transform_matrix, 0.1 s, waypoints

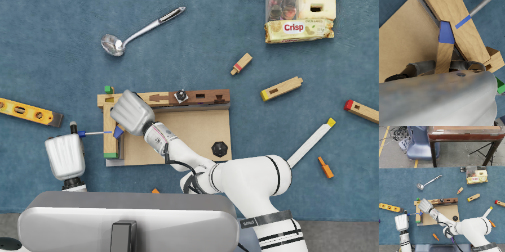R 410 113 85, 6 11 -99, 56 82 12, 23, tips 4 99 116, -9 120 146, -17 78 93, -35 75 87, -51 83 81. L 363 254 89, 63 -7 -78, 78 15 61, 15, tips -3 91 114, 19 109 147, 18 81 75, 34 84 74, 51 87 68. Camera 226 -42 1136, 15 0 -99, 0 -100 0
right matrix: -0.827 0.559 0.062 0.410 0.562 0.820 0.109 0.113 0.010 0.125 -0.992 0.085; gripper: 0.023; thumb: 0.004 0.099 0.116; index: -0.009 0.120 0.146; middle: -0.017 0.078 0.093; ring: -0.035 0.075 0.087; little: -0.051 0.083 0.081
left matrix: -0.076 0.776 0.626 0.363 0.986 0.150 -0.067 0.254 -0.146 0.613 -0.777 0.089; gripper: 0.015; thumb: -0.003 0.091 0.114; index: 0.019 0.109 0.147; middle: 0.018 0.081 0.075; ring: 0.034 0.084 0.074; little: 0.051 0.087 0.068

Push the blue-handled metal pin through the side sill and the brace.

right matrix: -0.819 0.569 0.066 0.410 0.573 0.812 0.110 0.113 0.008 0.128 -0.992 0.086; gripper: 0.000; thumb: 0.004 0.098 0.117
left matrix: -0.074 0.777 0.625 0.364 0.987 0.148 -0.067 0.248 -0.144 0.612 -0.778 0.088; gripper: 0.000; thumb: -0.003 0.091 0.115; index: 0.019 0.110 0.147; middle: 0.018 0.080 0.075; ring: 0.034 0.084 0.073
